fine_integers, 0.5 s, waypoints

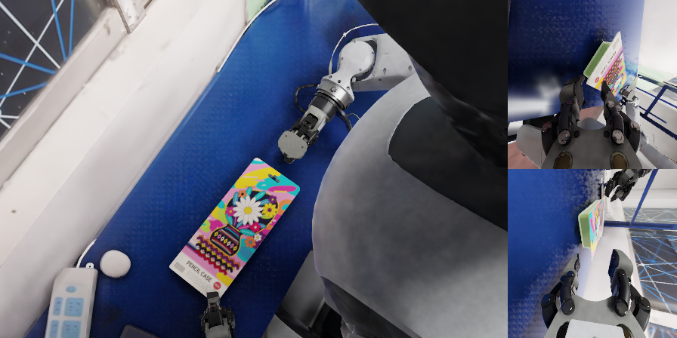R 232 -125 55, 10 98 -19, 3 19 98, 55. L 204 207 59, 51 -49 -71, 51 -50 71, 28. Camera 123 198 938, 17 -28 -95, -86 -51 0
23189,-12478,5520,1305,23714,19585,5477,20423,20669,5881,22049,9280,3886,2828

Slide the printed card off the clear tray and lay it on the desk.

23143,-8694,5364,1309,23727,19568,5460,20377,20157,4127,22054,9268,3874,2787
